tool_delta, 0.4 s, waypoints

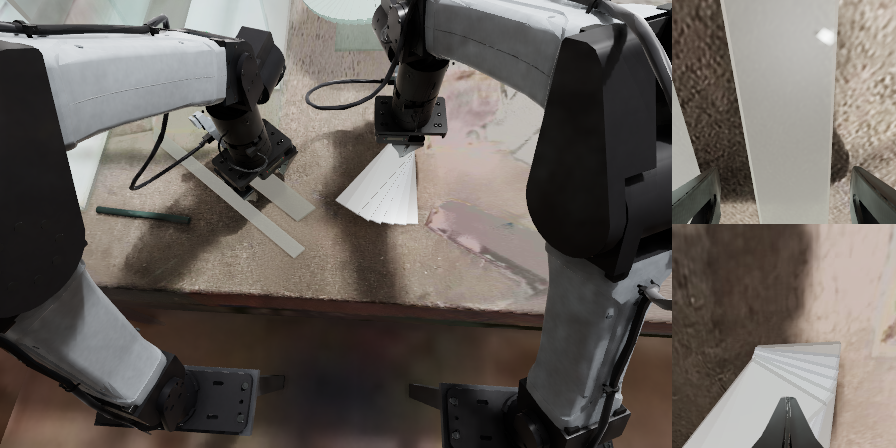R 96 491 341, 0 100 1, 100 0 -5, 0. L -130 504 291, 0 100 2, 68 -1 73, 63. Camera 525, -2 92 39, 100 3 0

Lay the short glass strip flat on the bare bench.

R495501505499498500500 L496502508502499497501
